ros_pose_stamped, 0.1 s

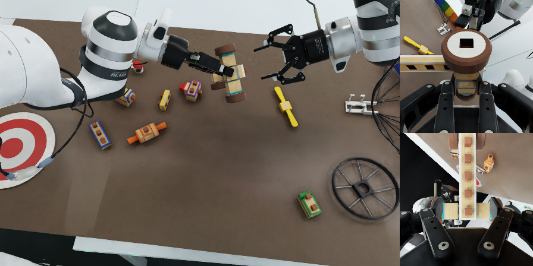R 559 -84 240, -14 91 -39, -70 -37 -62, 69. L 517 -2 247, -8 -94 -33, -59 -23 78, 32. Camera -7 8 859, 49 6 -87, 10 -99 -1
right_pose: {position: {x: 0.5586, y: -0.0841, z: 0.2403}, orientation: {x: -0.784, y: 0.281, z: 0.262, w: 0.488}}
right_gripper: {position: 0.0688}
left_pose: {position: {x: 0.5172, y: -0.0016, z: 0.2469}, orientation: {x: 0.769, y: -0.272, z: 0.149, w: 0.559}}
left_gripper: {position: 0.0317}

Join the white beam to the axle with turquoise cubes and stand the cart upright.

right_gripper: {position: 0.0691}
left_pose: {position: {x: 0.5169, y: -0.0117, z: 0.2567}, orientation: {x: 0.756, y: -0.271, z: 0.165, w: 0.573}}
left_gripper: {position: 0.0003}
